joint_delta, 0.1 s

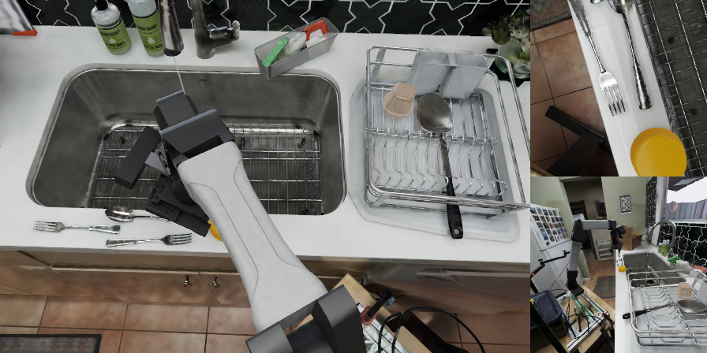R joints -15 114 109 -74 -16 -41, 383 -84 397, 25 21 -94, 47 -88 -7, 53. Camera 150 0 1001, 33 -31 -89, -69 -73 0

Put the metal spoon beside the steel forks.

R492463500503511498502
